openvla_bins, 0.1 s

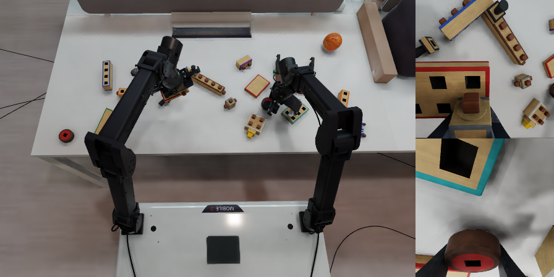R 244 -143 1009, -23 22 95, -48 82 -31, 51. L -89 -173 854, 19 4 98, 91 -38 -16, 31. Camera 907, 1 -36 -93

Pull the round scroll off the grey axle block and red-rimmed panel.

128 128 129 128 128 128 29 128 128 128 128 128 128 0
